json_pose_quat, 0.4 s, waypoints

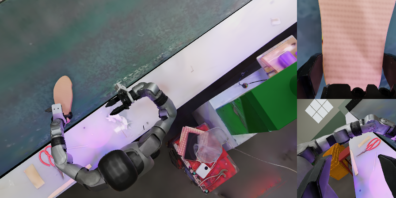R 229 -83 228, 5 100 1, 73 -3 -68, 60. L 398 141 -23, 43 -23 -88, -48 -88 -1, 70. Camera 9 -138 1468, 13 -9 -99, -59 -81 0
{"right": {"position": [0.229, -0.083, 0.228], "rotation": [0.644, -0.652, -0.264, -0.302], "gripper": 0.060}, "left": {"position": [0.398, 0.141, -0.023], "rotation": [0.059, 0.938, -0.242, 0.242], "gripper": 0.070}}

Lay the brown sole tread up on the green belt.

{"left": {"position": [0.399, 0.140, -0.023], "rotation": [0.060, 0.938, -0.241, 0.242], "gripper": 0.081}}
